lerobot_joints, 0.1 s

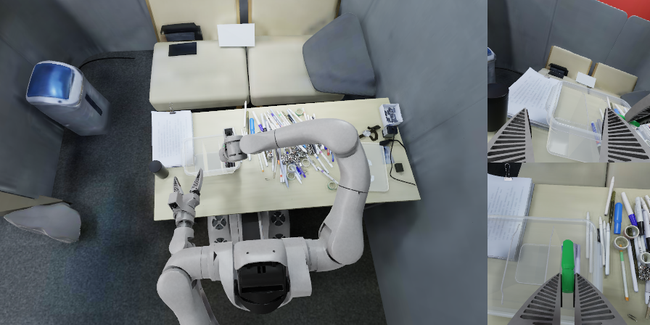R joints 45 -16 -119 -113 175 0 -56, 453 89 177, 30 12 -95, 16 -98 -7, 20. L joints 141 -18 -10 -167 -18 31 -11, 354 272 207, 93 3 -37, 15 -94 31, 119. Camera 33 34 1272, 32 -1 -95, -6 -100 -1
{"right_j1.pos": 45.0, "right_j2.pos": -15.9, "right_j3.pos": -118.6, "right_j4.pos": -113.4, "right_j5.pos": 175.3, "right_j6.pos": 0.0, "right_j7.pos": -56.1, "right_grip.pos": 17, "left_j1.pos": 140.6, "left_j2.pos": -18.2, "left_j3.pos": -10.2, "left_j4.pos": -167.0, "left_j5.pos": -17.8, "left_j6.pos": 30.7, "left_j7.pos": -10.5, "left_grip.pos": 99}

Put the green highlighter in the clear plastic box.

{"right_j1.pos": 41.1, "right_j2.pos": -13.8, "right_j3.pos": -119.2, "right_j4.pos": -107.4, "right_j5.pos": 175.2, "right_j6.pos": -3.7, "right_j7.pos": -55.4, "right_grip.pos": 11, "left_j1.pos": 140.6, "left_j2.pos": -18.2, "left_j3.pos": -10.2, "left_j4.pos": -167.0, "left_j5.pos": -17.8, "left_j6.pos": 30.7, "left_j7.pos": -10.5, "left_grip.pos": 99}
